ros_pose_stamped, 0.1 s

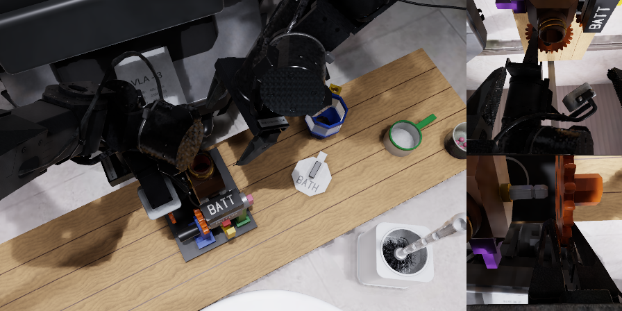R 198 -39 279, 16 2 -99, 11 -99 0, 6. L 208 76 388, 10 -50 -86, 99 11 6, 87. Camera 427 4 912, -33 12 -94, 34 94 0
right_pose: {position: {x: 0.1981, y: -0.0393, z: 0.2788}, orientation: {x: -0.995, y: -0.056, z: -0.083, w: 0.005}}
right_gripper: {position: 0.0055}
left_pose: {position: {x: 0.2080, y: 0.0759, z: 0.3883}, orientation: {x: 0.648, y: 0.714, z: -0.154, w: 0.213}}
left_gripper: {position: 0.0869}

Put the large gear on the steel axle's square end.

right_pose: {position: {x: 0.1988, y: -0.0373, z: 0.2798}, orientation: {x: -0.995, y: -0.055, z: -0.086, w: 0.004}}
right_gripper: {position: 0.0000}
left_pose: {position: {x: 0.2079, y: 0.0762, z: 0.3882}, orientation: {x: 0.648, y: 0.714, z: -0.155, w: 0.213}}
left_gripper: {position: 0.0859}
